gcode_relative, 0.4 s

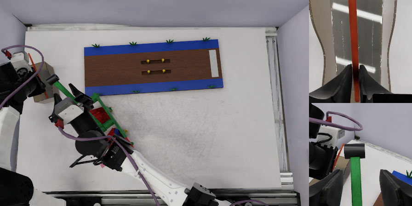R 419 257 272, 80 59 11, 59 -81 -1, 45. L 490 449 61, 54 16 -83, 28 -96 -1, 6. Camera 310 -6 841, 13 -1 -99, 0 -100 1

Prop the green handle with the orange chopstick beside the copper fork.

T1 G91 G1 X0.0 Y0.0 Z0.0 A0.0 B0.0 C0.0 S45.9
T2 G91 G1 X8.0 Y2.4 Z40.2 A0.4 B-1.6 C0.0 S0.0
